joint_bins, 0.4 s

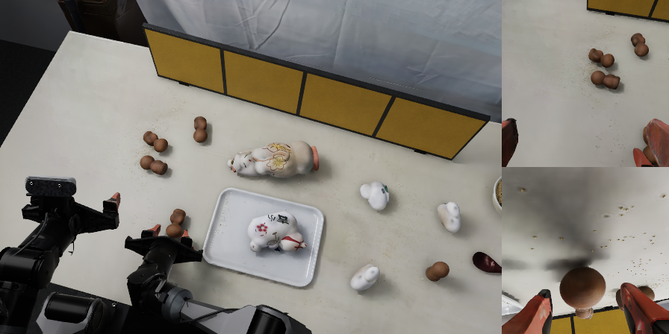R joints 82 139 -105 -52 54 -72, 217 202 36, 68 15 -72, -11 99 11, 57. L joints 5 35 -31 2 43 -3, 200 330 227, 75 14 -65, 17 -98 -2, 100. Camera -8 -48 985, 42 11 -90, 26 -97 0

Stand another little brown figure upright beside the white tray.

127 128 129 129 127 128 131 128 128 128 128 128 128 255
